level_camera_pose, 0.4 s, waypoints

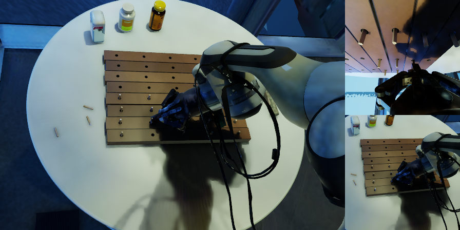R 126 800 445, -70 70 -11, 15 0 -99, 4. Camera 850, 19 85 49, 98 -21 0
R532700361430570489515500401004

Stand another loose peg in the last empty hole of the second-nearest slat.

R531701362430571490515500401000
